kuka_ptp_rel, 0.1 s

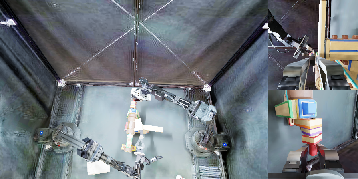R joints -35 18 -2 19 47 54, 251 2 144, 6 50 -86, 11 86 50, 14. L joints -23 52 -24 83 102 -30, -5 -53 144, 98 -18 0, -1 -1 -100, 10. Camera -220 6 1246, 44 0 -90, 3 -100 2

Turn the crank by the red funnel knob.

R: GRIP(0.0)
L: GRIP(0.0)
